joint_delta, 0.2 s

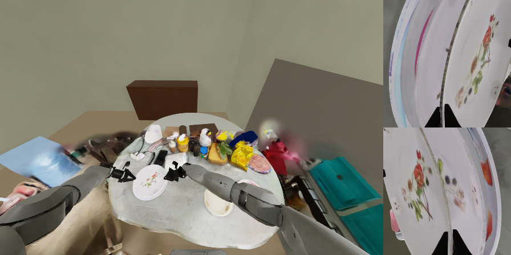R joints -41 -7 78 56 -119 -34 -9, 525 259 73, 0 80 -59, 0 -59 -80, 4. L joints 47 51 -88 -33 68 44 81, 518 489 74, 0 -81 -59, 0 -59 81, 3. Torso joints -143. Base. Camera 155 59 880, 77 0 -64, 1 -100 0

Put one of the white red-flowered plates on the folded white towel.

R499498500506497502501496 L501503501494502501500497 B500500500
